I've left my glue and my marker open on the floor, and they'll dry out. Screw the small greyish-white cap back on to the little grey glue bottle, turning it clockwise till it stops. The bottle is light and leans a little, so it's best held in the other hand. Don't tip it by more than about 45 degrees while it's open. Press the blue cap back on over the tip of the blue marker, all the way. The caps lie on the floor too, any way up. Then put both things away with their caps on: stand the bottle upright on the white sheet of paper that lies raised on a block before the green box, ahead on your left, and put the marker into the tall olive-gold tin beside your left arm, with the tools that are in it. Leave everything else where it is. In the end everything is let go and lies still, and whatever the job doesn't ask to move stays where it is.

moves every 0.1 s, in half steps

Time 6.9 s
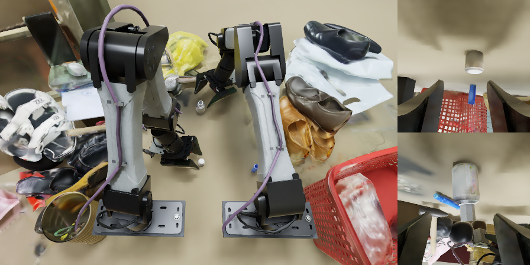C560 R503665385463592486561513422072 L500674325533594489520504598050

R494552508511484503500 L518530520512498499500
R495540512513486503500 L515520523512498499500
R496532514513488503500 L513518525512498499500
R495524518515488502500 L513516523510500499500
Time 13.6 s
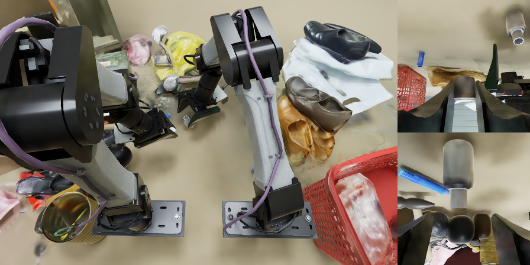C560 R488664363468593483554504416068 L482644337533594513473496596022

R524576506
R519570509
R513558517
R510548522509498502500
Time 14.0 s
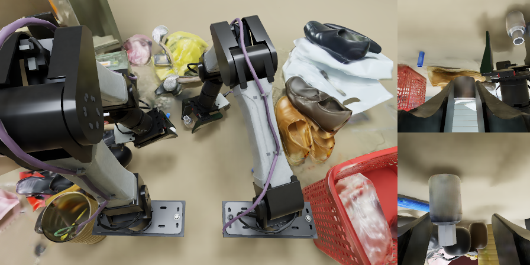C560 R491673362469593479554499416068 L482644337533594513473496596022

R508542523509498502500
R509540518509498502500
R509540516506498500500
R508540514
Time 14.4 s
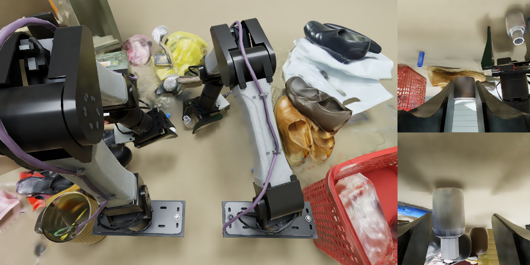C560 R491676363469593481555501416068 L482644337533594513473496596022

R508540514
R508538514
R508532512
R508526512
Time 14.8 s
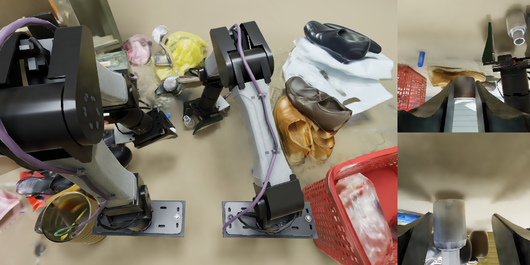C560 R491678363469593481555501416068 L482644337533594513473497596022

R507522510
R507522510
R507522510
R507522509
R506518507
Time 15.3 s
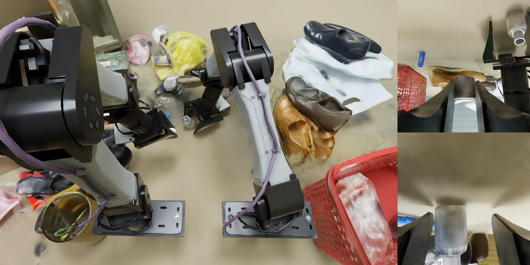C560 R492680364469593482555502416068 L482644337533594512473497596022

R504512505
R501504504
hold
hold
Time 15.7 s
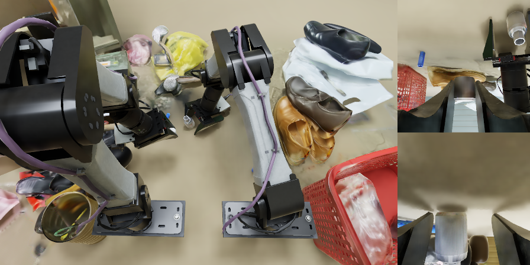C560 R492681365469594483555503417068 L482644337533594512473497596022

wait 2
R497492505501502502500
R494486510
R492484515502502501500
R490484517505502503500
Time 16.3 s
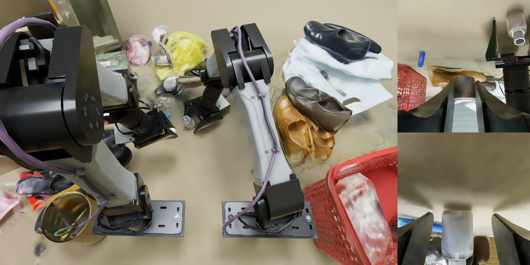C560 R492680367469594484555505417068 L482644337533594512473497596023

R491488507
R494490502
R494490502
R494490502
R494490502
R494490502
R494490502
R494490502
R494490502
R496492501
R496492501
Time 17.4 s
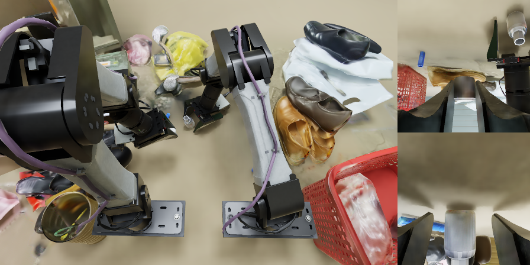C560 R492680367469594485555505416068 L482644337533594512473497596023

R496492501
R496492501
R498492501
R499492502
